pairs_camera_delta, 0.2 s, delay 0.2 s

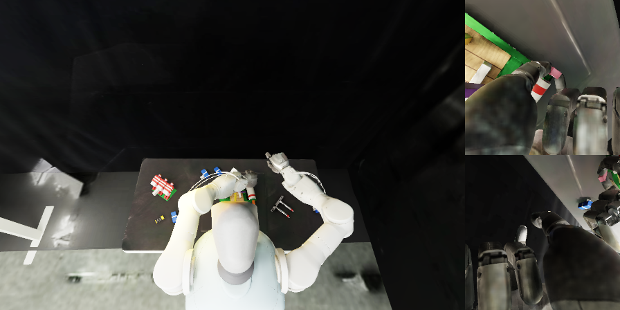R 212 26 1376, -31 -8 95, 10 99 12, 16, tips -35 -83 199, -30 -103 198, -18 -76 102, 2 -77 94, 20 -85 82. L 102 158 1462, -9 -10 99, 98 -16 7, 14, tips -43 88 192, -42 110 193, -20 77 100, 0 79 94, 18 86 83. Camera 1366, 1 -54 -84

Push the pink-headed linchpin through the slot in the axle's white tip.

R: rotation rx=+0.0 ry=+0.2 rz=+0.0 grip=+2 thumb thumb_x=+0 thumb_y=-1 thumb_z=+0 index index_x=+0 index_y=+1 index_z=+0 ring ring_x=+0 ring_y=+0 ring_z=+0 | L: position x=+0 y=+1 z=+1 rotation rx=+0.4 ry=+0.0 rz=+0.1 grip=+9 index index_x=+0 index_y=+0 index_z=+0 middle middle_x=+0 middle_y=+0 middle_z=+0 ring ring_x=+0 ring_y=+0 ring_z=+0
